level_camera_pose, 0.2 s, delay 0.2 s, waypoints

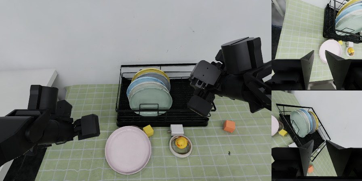R 184 371 366, -24 61 75, 53 -57 63, 35. L -199 474 253, 18 87 46, 97 -24 7, 30. Camera 663, -3 74 67, 100 4 0
R546593341476561575553443563035 L450619313518587546597476507030

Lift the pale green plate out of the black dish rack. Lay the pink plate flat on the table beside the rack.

R527603344470557576514423563036 L457641307527593526594469513031
